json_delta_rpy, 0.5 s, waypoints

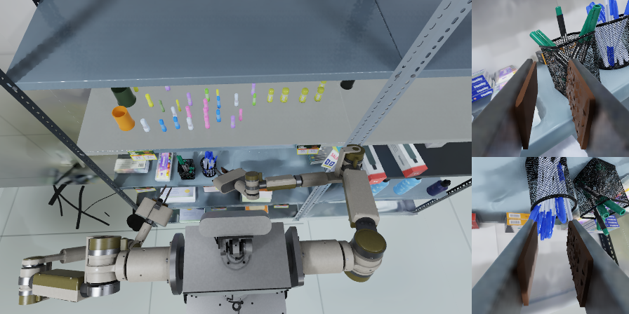R 443 53 177, 65 44 -63, -44 88 16, 21. L 398 315 93, 91 -40 -1, -39 -87 -30, 21. Camera -111 4 1361, 47 -2 -88, -4 -100 0

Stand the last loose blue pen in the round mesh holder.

{"right": {"position": {"x": -3.8, "y": -1.6, "z": 1.6}, "rotation": {"roll": 0.0, "pitch": 0.0, "yaw": 0.2}, "grip": 0.26}, "left": {"position": {"x": -0.1, "y": 0.1, "z": -0.1}, "rotation": {"roll": 0.0, "pitch": 0.1, "yaw": 0.0}}}
